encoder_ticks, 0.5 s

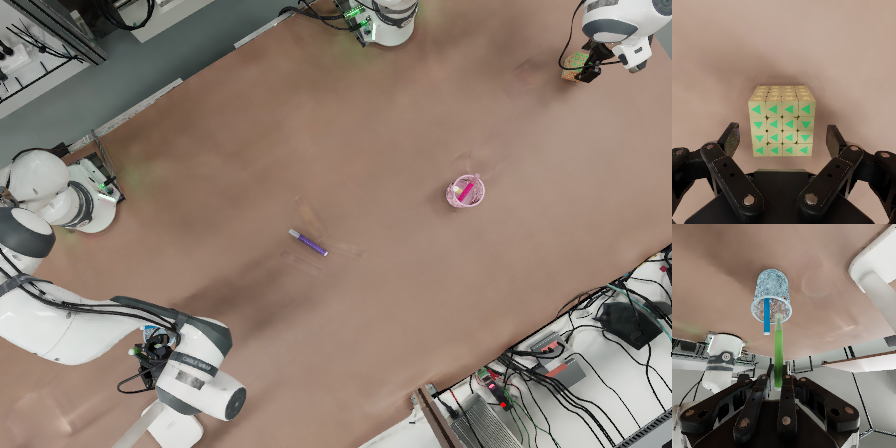R joints 9 23 8 -101 -26 73 -21, 439 -526 228, -59 -59 -55, 71 -70 0, 14. L joints 22 23 19 -123 -15 147 10, 412 912 55, 0 -2 -100, 69 -73 1, 85. Camera 476 29 1382, -4 2 -100, 53 85 0
2149,2305,2133,894,1751,2876,1804,14,2303,2313,2269,644,1883,3723,2162,85

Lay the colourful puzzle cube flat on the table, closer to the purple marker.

2149,2305,2133,894,1751,2876,1804,0,2306,2336,2260,637,1868,3762,2171,85
